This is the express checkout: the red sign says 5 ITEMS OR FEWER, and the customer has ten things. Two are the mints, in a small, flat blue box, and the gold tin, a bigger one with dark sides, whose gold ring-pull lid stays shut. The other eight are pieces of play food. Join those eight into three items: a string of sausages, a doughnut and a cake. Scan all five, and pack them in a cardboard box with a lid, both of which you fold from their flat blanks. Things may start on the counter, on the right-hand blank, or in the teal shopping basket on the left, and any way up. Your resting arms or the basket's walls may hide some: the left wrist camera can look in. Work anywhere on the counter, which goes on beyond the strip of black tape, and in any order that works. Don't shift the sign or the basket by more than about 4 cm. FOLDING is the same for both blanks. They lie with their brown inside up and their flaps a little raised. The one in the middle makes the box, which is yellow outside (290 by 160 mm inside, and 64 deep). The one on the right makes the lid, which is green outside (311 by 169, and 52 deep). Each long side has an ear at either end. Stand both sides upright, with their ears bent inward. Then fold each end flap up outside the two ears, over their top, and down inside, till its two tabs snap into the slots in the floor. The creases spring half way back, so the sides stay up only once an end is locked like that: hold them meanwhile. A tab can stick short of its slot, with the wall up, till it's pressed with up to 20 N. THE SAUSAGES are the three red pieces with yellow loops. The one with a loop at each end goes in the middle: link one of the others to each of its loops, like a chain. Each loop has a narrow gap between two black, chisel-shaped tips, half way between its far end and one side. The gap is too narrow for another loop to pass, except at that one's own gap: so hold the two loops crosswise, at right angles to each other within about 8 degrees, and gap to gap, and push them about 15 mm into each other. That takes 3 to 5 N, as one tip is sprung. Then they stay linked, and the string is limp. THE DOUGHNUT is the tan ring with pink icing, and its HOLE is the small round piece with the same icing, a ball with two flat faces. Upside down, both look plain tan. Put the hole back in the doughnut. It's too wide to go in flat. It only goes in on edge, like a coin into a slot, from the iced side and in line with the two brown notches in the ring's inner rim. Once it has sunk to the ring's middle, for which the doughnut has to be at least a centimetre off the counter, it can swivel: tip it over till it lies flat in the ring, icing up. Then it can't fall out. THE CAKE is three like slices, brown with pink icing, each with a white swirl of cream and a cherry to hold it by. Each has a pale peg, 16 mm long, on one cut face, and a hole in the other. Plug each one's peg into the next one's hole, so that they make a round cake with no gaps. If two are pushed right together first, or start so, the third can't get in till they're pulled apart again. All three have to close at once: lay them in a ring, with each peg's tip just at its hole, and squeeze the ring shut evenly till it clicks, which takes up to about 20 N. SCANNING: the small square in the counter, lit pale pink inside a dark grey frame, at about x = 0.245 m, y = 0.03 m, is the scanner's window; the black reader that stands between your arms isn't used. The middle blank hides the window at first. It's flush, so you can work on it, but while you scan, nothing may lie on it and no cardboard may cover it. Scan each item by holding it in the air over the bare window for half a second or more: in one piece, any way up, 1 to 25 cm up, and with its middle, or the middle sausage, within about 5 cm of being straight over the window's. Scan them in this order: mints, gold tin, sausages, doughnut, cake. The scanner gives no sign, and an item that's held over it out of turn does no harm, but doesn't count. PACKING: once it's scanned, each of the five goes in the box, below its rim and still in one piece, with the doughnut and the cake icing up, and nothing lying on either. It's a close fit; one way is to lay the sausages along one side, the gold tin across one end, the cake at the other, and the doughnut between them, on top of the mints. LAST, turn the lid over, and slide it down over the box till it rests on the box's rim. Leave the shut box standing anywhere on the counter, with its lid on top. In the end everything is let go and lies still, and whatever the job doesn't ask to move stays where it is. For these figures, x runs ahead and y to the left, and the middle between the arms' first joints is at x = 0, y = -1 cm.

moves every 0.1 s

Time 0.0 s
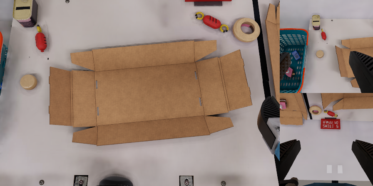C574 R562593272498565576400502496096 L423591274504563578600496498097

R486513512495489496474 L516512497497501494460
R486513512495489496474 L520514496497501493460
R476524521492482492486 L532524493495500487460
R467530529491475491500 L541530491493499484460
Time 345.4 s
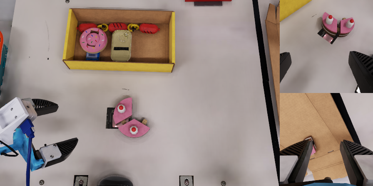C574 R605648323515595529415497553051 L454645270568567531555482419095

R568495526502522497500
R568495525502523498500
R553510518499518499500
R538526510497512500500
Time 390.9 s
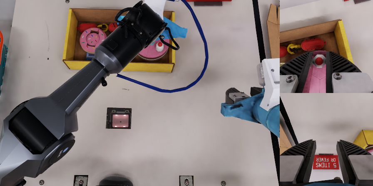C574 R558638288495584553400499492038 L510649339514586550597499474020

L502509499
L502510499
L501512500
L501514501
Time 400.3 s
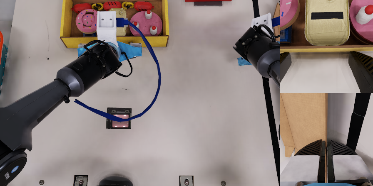C574 R600663318561577519422562498002 L479665332499585553600501500095

R491496459496478526500 L494488482
R486498461494472521500 L489478462
R480500464496466514500 L480467450
R476501465499462510500 L477460447
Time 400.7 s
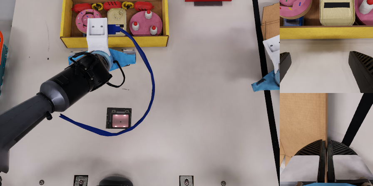C574 R598662303535590526414542471003 L475658322500584554600500500095

R473501463498462507500 L473458448
R471499463496463504500 L470460447
R469500464494464505500 L468466444497501501500
R468500464493464507500 L467472442496501501500
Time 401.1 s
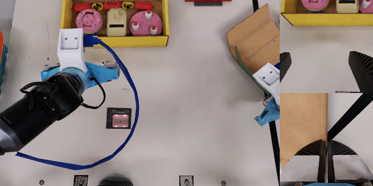C574 R589662291516594531428533438003 L465643307501584555600498501095

R467500465496462507500 L465483438492504497500
R465500465498461508500 L463493436488506493500
R459500466498462507500 L462502434485507491500
R453500467496462506500 L462508434484507490500
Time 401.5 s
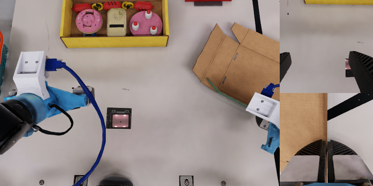C574 R579662280496595530459526413002 L453638288511588546599489497095

R446500469496466505500 L464511433484508490500
R442500472496470504500 L466511433485509489500
R438499479499477503500 L480509452489508492500
R437499484501483503500 L495506471494506496500
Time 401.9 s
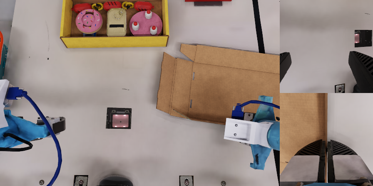C574 R561662272484596523489521403002 L442640272522592533597479493095

R437499487502488502500 L503504486497504498500
R439498490503491502500 L503503491
R439499494506495502500 L502503492
R439498497509498502500 L502504492
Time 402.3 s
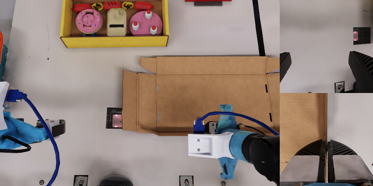C574 R540662267481596522502522403002 L442640271523592532597478492095

R439498500511501502500 L502504492
R439498502512502502500 L503504492
R437498504512502503500 L502504491
R434497504512502504500 L502504492
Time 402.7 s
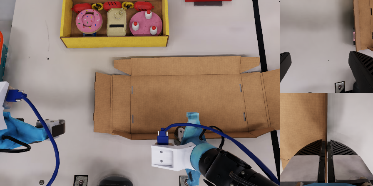C574 R522662267483593533503534406002 L442640271524592532597478492095

R453499503508502504500 L502504492
R472502503505501504500 L503504492
R486501502502500504500 L503504491
R489501501500500504500 L503504491
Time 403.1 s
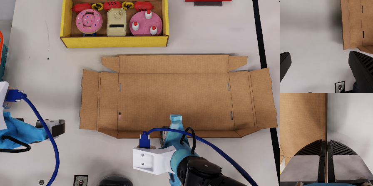C574 R515663267484590540502540408002 L442640271524592532597478492095

R491501500500499504528 L502504492
R491501500499499504528 L502504492
R491500500499499503518 L502504492
R492499500500499503500 L503504492
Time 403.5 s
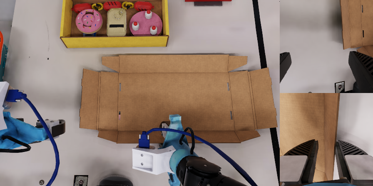C574 R514664267483591539502540408029 L442640271524592532597478492095

R492498500500500503500 L503504492
R492498500500500503500 L503503492
R492498501500500503500 L502504492
R499477494500499503500 L502504492
